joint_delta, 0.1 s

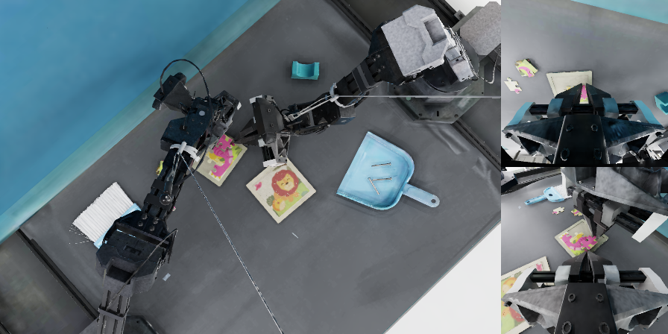R joints -20 26 44 14 -38 -5, 189 -42 16, 43 73 -52, 86 -50 1, 0. L joints 27 43 -22 -1 68 -73, 234 -11 27, -1 -2 -100, 18 -98 2, 6. Camera -37 123 1396, 12 -10 -99, -67 -74 0

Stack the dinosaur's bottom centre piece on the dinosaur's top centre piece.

L500498498501499495494
